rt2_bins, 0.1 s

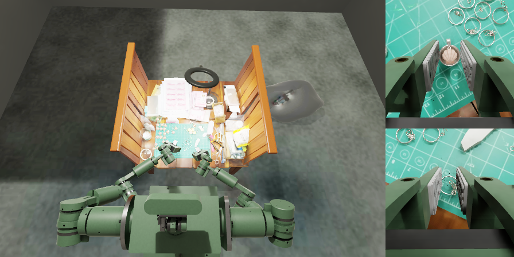R 468 -93 30, 38 19 -90, 44 -90 0, 17. L 509 53 37, 32 -21 -92, -49 -87 2, 25. Camera 24 -42 1487, 41 -2 -91, 1 -100 2

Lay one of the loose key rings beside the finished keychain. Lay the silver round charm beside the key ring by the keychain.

0 127 126 126 128 128 128 225 127 123 128 126 127 127 201
